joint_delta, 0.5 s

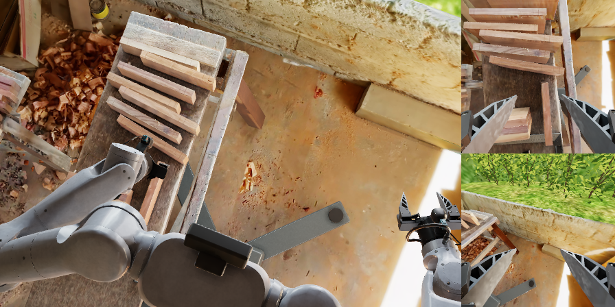R joints -14 23 -20 -112 69 0 17, 357 -399 272, 76 30 -57, 38 -92 2, 78. L joints 140 -39 -103 -141 -100 54 62, 200 265 157, 23 0 -97, 0 -100 0, 78. Camera 55 -26 1646, 17 7 -98, 37 -93 0

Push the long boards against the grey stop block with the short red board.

L481597562505426392538500
